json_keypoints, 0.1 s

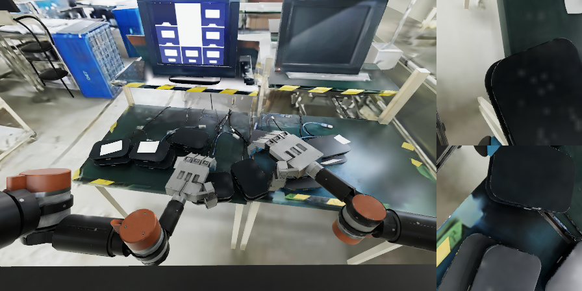R 509 -175 122, 0 0 -100, -100 3 0, 124, tips -101 -39 148, -153 -186 136, -123 -202 135, -95 -221 132. L 478 50 54, 0 0 -100, 97 26 0, 123, tips -104 42 146, -146 188 137, -114 202 137, -84 215 135. Base. Head 0 47. Camera 129 -1 679, 68 1 -73, 0 -100 -1
{"right": {"points": [508.5, -175.2, 242.1, 580.8, -177.2, 122.4, 437.2, -173.1, 121.8], "thumb": [-100.8, -39.0, 148.3], "index": [-152.9, -186.4, 135.7], "middle": [-122.6, -201.9, 134.5], "ring": [-94.9, -221.3, 131.6]}, "left": {"points": [478.1, 49.4, 173.8, 547.2, 68.2, 53.9, 409.2, 31.6, 53.7], "thumb": [-103.7, 42.1, 145.6], "index": [-145.7, 187.8, 136.8], "middle": [-114.5, 201.5, 136.6], "ring": [-83.8, 215.4, 135.3]}, "base": [0.0, 0.0, 0.000], "head": [0.001, 0.820]}

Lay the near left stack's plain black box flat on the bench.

{"right": {"points": [508.6, -175.3, 242.3, 582.2, -177.4, 122.7, 436.2, -173.2, 122.0], "thumb": [-101.3, -38.9, 148.3], "index": [-152.6, -185.9, 136.0], "middle": [-122.3, -201.5, 134.7], "ring": [-94.6, -220.8, 131.8]}, "left": {"points": [478.1, 49.7, 173.8, 547.1, 68.3, 53.9, 409.4, 31.8, 53.7], "thumb": [-103.7, 41.6, 145.7], "index": [-145.4, 187.4, 136.9], "middle": [-114.3, 201.2, 136.8], "ring": [-83.3, 214.6, 135.5]}, "base": [-0.1, 0.1, 0.000]}
